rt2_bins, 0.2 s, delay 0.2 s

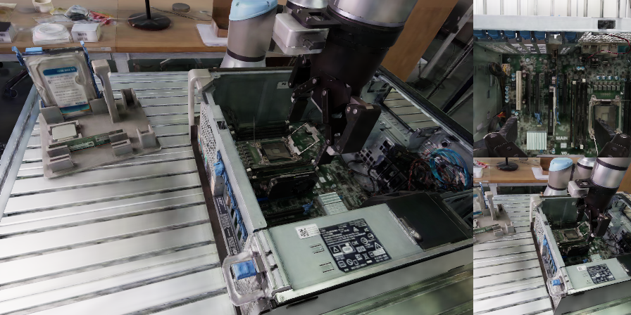R 457 -68 178, -1 -2 -100, -100 0 1, 87. Camera 685 -276 415, -64 28 -72, 28 95 13

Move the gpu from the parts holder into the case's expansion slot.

1 128 128 128 128 128 128 0
